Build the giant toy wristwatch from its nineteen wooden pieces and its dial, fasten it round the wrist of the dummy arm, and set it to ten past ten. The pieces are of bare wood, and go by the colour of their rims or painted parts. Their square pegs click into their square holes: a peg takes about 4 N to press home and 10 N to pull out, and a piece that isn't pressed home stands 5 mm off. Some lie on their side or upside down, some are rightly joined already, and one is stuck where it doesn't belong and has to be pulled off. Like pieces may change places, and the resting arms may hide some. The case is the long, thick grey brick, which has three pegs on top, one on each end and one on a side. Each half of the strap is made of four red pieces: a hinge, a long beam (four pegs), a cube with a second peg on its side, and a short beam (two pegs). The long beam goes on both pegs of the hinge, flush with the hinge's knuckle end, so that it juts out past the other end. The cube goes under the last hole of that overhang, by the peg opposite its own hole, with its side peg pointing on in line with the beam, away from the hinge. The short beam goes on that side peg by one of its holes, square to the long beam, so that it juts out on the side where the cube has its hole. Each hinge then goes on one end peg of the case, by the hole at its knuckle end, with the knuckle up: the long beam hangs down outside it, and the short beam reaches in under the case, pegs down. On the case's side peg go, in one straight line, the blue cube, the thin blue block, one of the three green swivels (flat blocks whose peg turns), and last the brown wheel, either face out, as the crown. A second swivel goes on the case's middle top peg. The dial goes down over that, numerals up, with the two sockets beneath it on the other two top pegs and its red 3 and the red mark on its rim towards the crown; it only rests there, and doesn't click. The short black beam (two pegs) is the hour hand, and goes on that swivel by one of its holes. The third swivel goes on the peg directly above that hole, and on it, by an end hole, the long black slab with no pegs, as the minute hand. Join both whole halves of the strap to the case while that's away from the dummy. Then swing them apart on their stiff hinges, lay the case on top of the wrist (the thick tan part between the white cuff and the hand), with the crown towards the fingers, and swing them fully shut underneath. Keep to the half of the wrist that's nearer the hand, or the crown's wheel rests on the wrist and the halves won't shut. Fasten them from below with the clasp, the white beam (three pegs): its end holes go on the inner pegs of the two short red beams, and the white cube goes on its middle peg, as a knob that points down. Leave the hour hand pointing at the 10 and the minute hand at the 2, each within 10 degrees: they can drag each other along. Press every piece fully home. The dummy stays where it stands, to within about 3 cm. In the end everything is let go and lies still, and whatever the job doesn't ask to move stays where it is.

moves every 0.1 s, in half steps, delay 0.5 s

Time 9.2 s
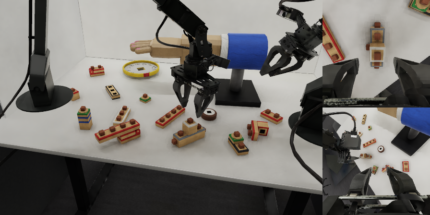C531 R573569407444578526574534558047 L522594400501600500446501584056

L497542496498500500500
L498528498
L498522498
L498522500
L500522500
L500518500
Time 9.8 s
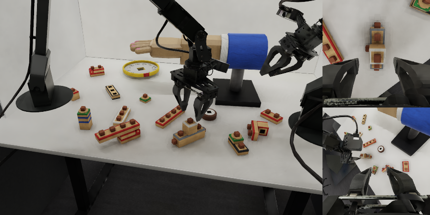C531 R573569407444578526574534558047 L522599400501600500446500584056

L500516500
L500512500
L498514500
L500514500
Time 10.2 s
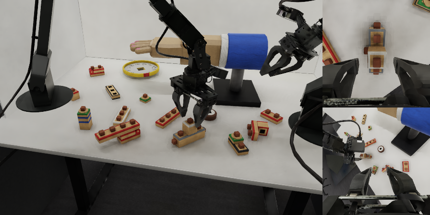C531 R573569407444578526574534558047 L522602399501600500446501584056

L500512500
L498506500
hold
hold
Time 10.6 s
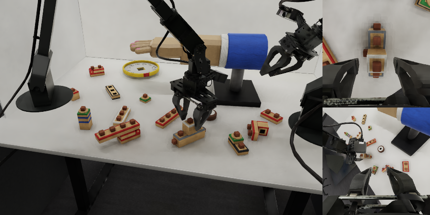C531 R573569407444578526574534558047 L522605399501600500446501584056

hold
hold
hold
L500500500500500500460
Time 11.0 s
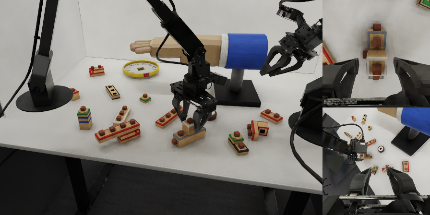C531 R573569407444578526574534558047 L522606399501600500446501584056

L500500500500500500460
L500500502500500500460
L500500500500500500470
L500500502500500500470
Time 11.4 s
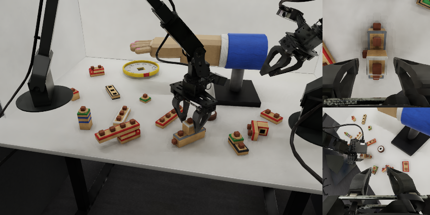C531 R573569407444578526574534558047 L522606399501600499446501584056

L500500502500500500470
hold
hold
hold
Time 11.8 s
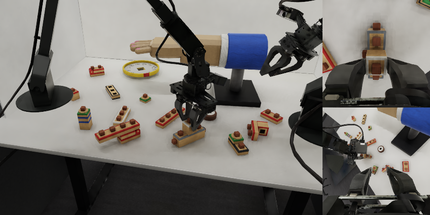C531 R573569407444578526574534558047 L522606399501600499446501584031

hold
R496502501505494503500 L500482502
R490504502509488506500 L500466502
R484506501512484510500 L507444507501506494490
R480510500513482514500 L517426513503512485490
R476512501513476516500 L524426518506518478490
R474512501516472517500 L527432521505520476490
R471512500518470519500 L524442519505522476490
R469512500520470518500 L521448520506522478490
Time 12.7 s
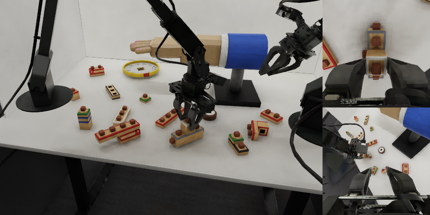C531 R571569408440576526569532565047 L520604399499600499448501585031

R469512500519470521500 L521450520505522476490
R467512501519468521500 L521450520505522476490
R467512501518468519500 L521448520505520476490
R468508504520468518500 L519448521503520477490
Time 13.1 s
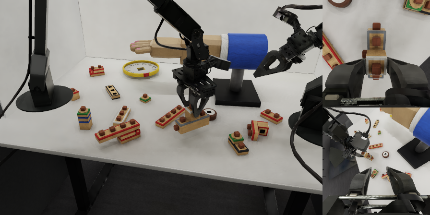C531 R567571409429567522553529580047 L524594402510599500460504592031

R471506506522468518500 L521450520503520477490
R471506506522466518500 L520450518504520479490
R466510505522466518500 L518454517504518481490
R464510505520468518500 L517456515504516481490
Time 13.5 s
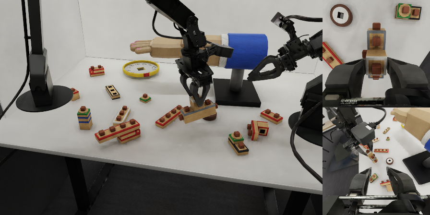C531 R562573409419556515533523592047 L527588405522598501475505597031

R451516502515474513500 L519460512502512481490
R443520500512482510500 L517462513503510483490
R459514498505490505500 L514468509501504487490
R481506498 L511476506502500491490
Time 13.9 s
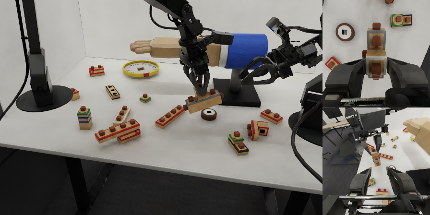C531 R556575410411545505511511599047 L529582408531595498490505599031

R496500499 L509480504503500493490
L509482504501500494490
L509482504501498494490
L509482504501498494490
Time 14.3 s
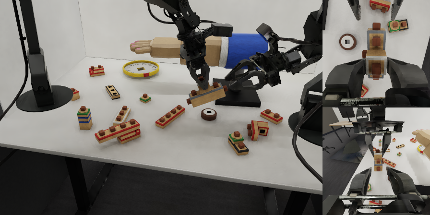C531 R548578411408539497498503600047 L530578409537593496498505600031

L507484503
L507488503
L505494503
L503496504
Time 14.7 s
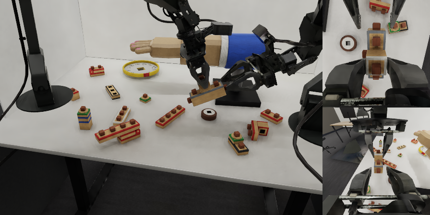C531 R548578411408539497498504600047 L531578409538592496498505600031

hold
hold
hold
hold
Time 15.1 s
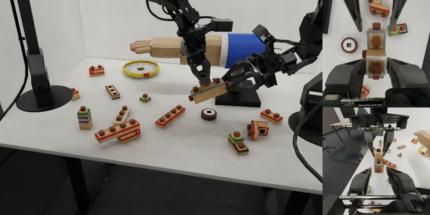C531 R548578411408539497498504600047 L532576410540592497498504600031

R488508500
R478512501502502498500
R471518500
R479514498
R483512497
R483510497
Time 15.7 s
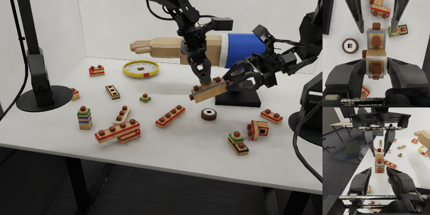C531 R548578411408539497498503600047 L532576410540591497498504600031

R481510498
R483510497
R485510499
R485510499
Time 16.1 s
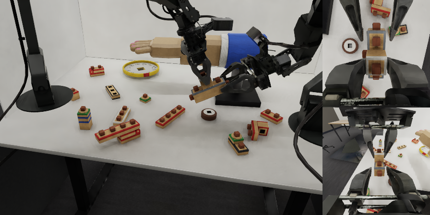C531 R544580411409540498499502600047 L532576410540591497498504600031

R485510497
R489508498
R493506495
R498506498
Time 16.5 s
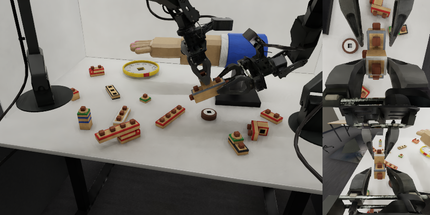C531 R541581411409540498499502600047 L532576410540591497498504600031

R498506498
R498504498
R498506498
R498504498
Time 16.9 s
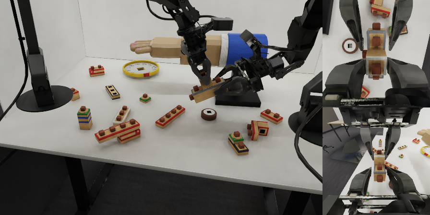C531 R540581411409540498499502600047 L532576410540591497498504600031

hold
R500500500500500500460
R500500500500500500460
R500500500500500500467
R500500498498498500469
R500500500500500500469
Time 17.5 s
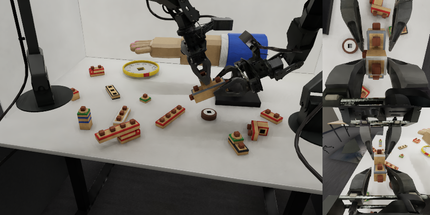C531 R540582411408540497499503600047 L532576410540591497498504600031

R500500498500500500469
hold
hold
hold
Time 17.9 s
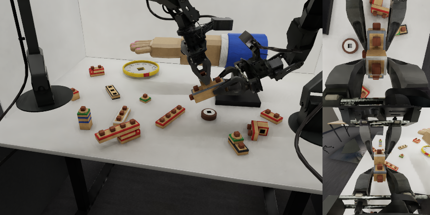C531 R540582411408540498499503600031 L532576410540591497498504600031

hold
R502504500 L502496502
R506508499500500498490 L503490504502500498490
R508512498497500496490 L505484505
R510514498 L507480507503498495490
R510514498 L506478509503498495490
R512516498499500494490 L508474509503498493490
R512518498496502493490 L508474511505498493490
R514518497496502493490 L509470513507496493490
R514520497498502490490 L511470512505496493490
R514518497500500490490 L511470512503498493490
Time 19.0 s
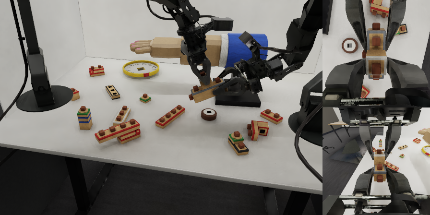C531 R539582410408539497499504600031 L532576410540592497498504600031

R508508498 L508480511
R504504501502500502490 L503492505497500496490
L500496502
R502502502499502504490 L498496500499498496490
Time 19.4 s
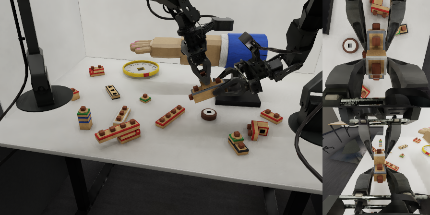C531 R541584410409542498499504600031 L532574410541591499498502600031

R503500504
R503498504500502500490 L497500496500498502490
R503498504 L495508495
R503498504 L497506495
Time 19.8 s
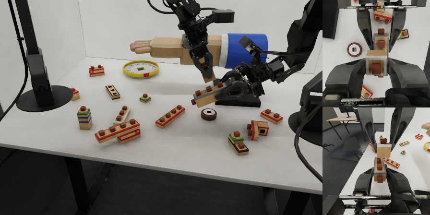C531 R541586409410544496498504600031 L533571412544590499498502600031

R503498504 L501504496
L499504496
R501498504 L499504496
L500504498
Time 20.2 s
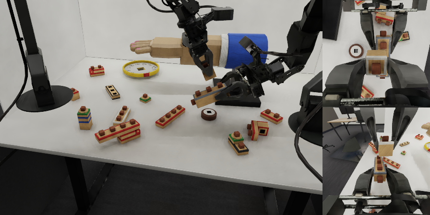C531 R541586409410543496498505600031 L533570412544590500497502600031

hold
L500504500
L500502500
hold
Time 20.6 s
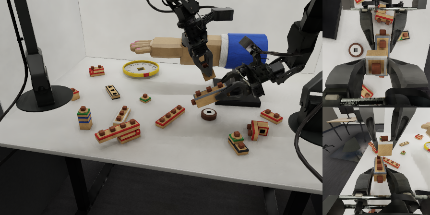C531 R541586410410543497499505600031 L533570412544590500497502600031

hold
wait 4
R487504509500500498490 L475502507501502504490
R474510513499500496490 L448502513502506508490
R455516519501498494490 L411504522501508516490
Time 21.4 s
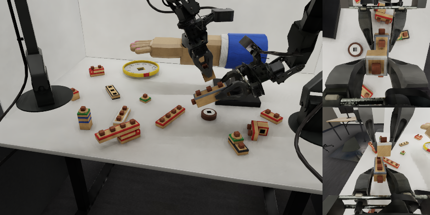C531 R541586410410543497499504600031 L533571412544590500497502600031

R443520528502498491490 L388502533504508518490
R434524534504498489490 L379512535504508520490
R428526539504498489490 L376524534502508520490
R425526540504498489490 L379536529502508522490
R425526540504498489490 L379542529502508522490
R425526540503498487490 L383550526502510520490
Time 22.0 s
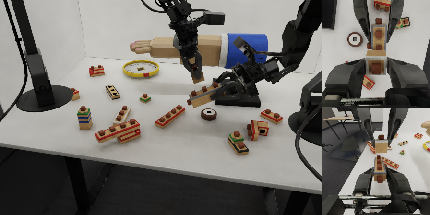C531 R536588413411546498500504600031 L521573414536593498502501600031

R423526540504498489490 L385556526502508520490
R421524541504498489490 L389564525502506520490
R421524541504498489490 L393570524502508518490
R428522537506498491490 L402582520502508518490
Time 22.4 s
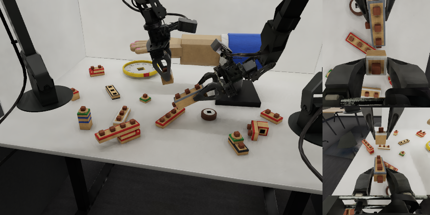C531 R525592419415553499500502600031 L500578419523597498508500600031

R435518534506498491490 L406588519502506518490
R451510529505500493490 L433584510499504513490
R460508523503498495490 L456576503498502509490
R474504513 L475550497
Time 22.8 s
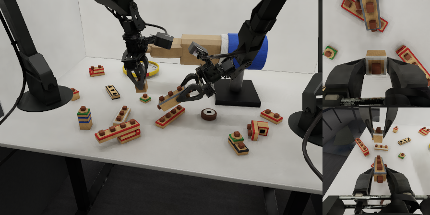C531 R513597425419559499500501600031 L482588424512599499514499599031

R483500508 L484524493
R489498504 L489510494
R488498502 L491506494
R488498502 L490506492
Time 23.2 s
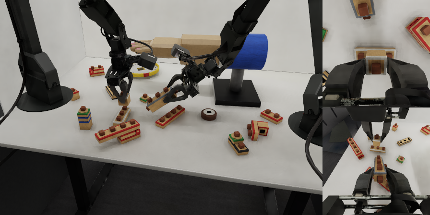C531 R505599430423563501501500600031 L470602428505600500517499599031

R491498504 L490506492
R492498502 L491504494
R494500501 L495502497
hold
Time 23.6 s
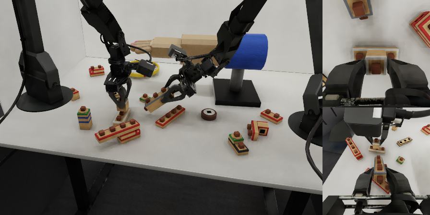C531 R504600430423564501500500600031 L470605428504600501517499598031

hold
hold
hold
L499500504500498500490
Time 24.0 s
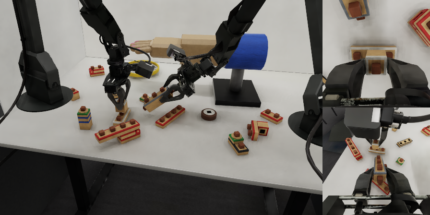C531 R503600431423563500499499600031 L469605427504600500517500598031

L500502508500496500490
L500504508
L502506508
L504504507
L506500509
L504498507
L504498507
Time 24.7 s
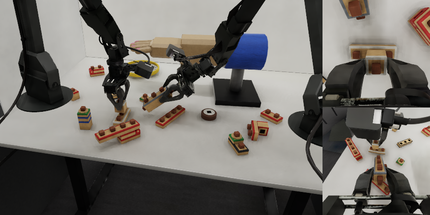C531 R503600431423563500499499600031 L468606427503600499516501599031

L504498507
L506498507
L506498507
L505498505
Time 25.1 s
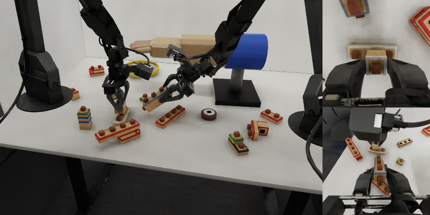C531 R503600431423563500499499600031 L468606427503600499516501599031

L503498504
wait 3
L501500504
L503500505498500498490
hold
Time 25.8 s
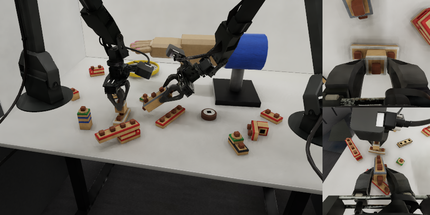C531 R503600431423563500499499600031 L468606428503600499516500599031

L498502500
L498504500
L500504500
L498504498
hold
L500504498
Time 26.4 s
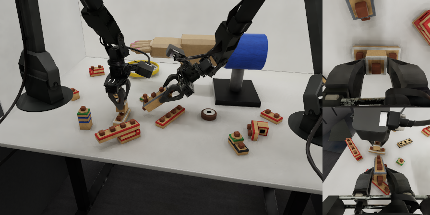C531 R503600431423563500499499600031 L469606429504600499515501599031

hold
hold
L497502496
L500502498
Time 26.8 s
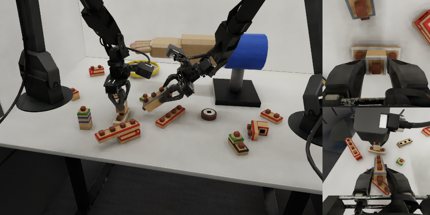C531 R503600431423563500499499600031 L469607429504600499515501599031

L498504498
L498504498
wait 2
L498502498
L498502498
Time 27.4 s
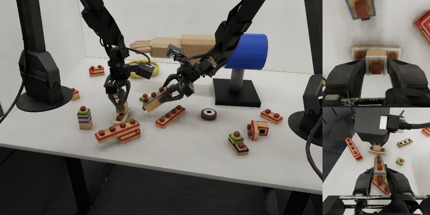C531 R503600431423563500499499600031 L469607429504600499516501599031

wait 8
L500502498
L500502502500500502490
L500506502
L500508500
L502508500
L502506500
L501506496
L501508496498500502490
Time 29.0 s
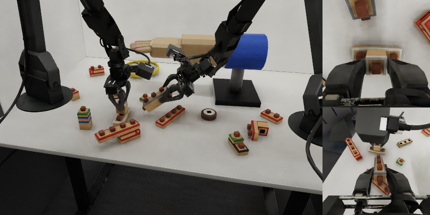C531 R503600431423563500499499600031 L469608429504600499516501599031

L498508492
L498508492
L500508492
L500508490496502503490
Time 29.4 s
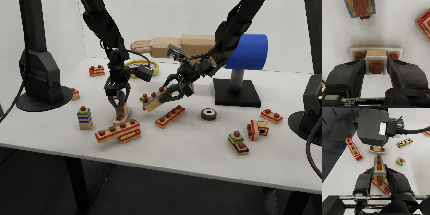C531 R503600431423563500499499600031 L468609429504600499516501599031

L498508490
L498508490
L498510488
L497512486495502503490
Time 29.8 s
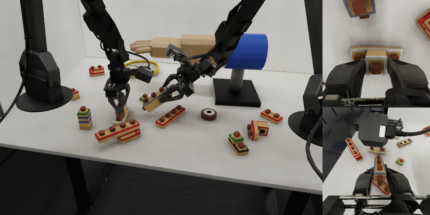C531 R503600431423563500499499600031 L468610429503600499515501599031

L500500500500500500490
hold
hold
hold
L500502500500500500514
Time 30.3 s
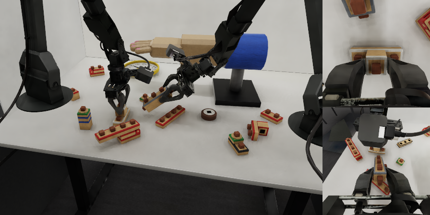C531 R503600431423563500499499600031 L468610428503600499515501599031

L500502498498500500507
L500502500500500500505
hold
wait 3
R498490498507494496490 L498472500498498500500
